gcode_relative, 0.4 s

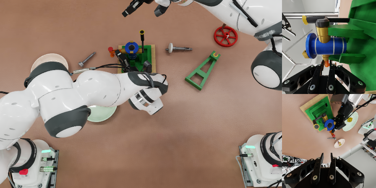R 575 77 284, -5 68 -73, -85 35 39, 31. L 476 135 102, 85 52 1, 2 -1 -100, 23. Camera -66 13 1039, 33 1 -94, -2 -100 -2

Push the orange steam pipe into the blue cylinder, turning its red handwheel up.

T1 G91 G1 X0.0 Y0.0 Z0.0 A0.0 B0.0 C0.0 S30.4
T2 G91 G1 X0.1 Y0.2 Z-0.2 A0.1 B-0.1 C-0.3 S30.8
